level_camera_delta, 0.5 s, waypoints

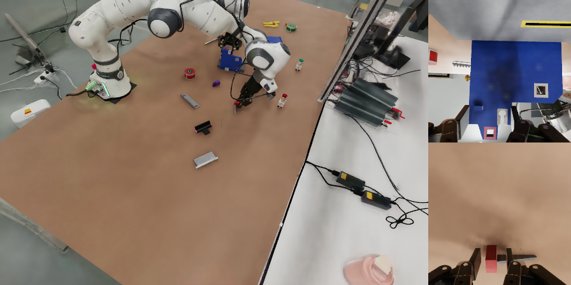R 184 842 886, -40 91 -1, 1 -1 -100, 38. L 120 746 1200, -23 23 -95, 97 2 -23, 55. Camera 863, 5 80 60, 100 -6 0

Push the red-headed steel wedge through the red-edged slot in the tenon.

R498499503501501500499 L500500500500500500459
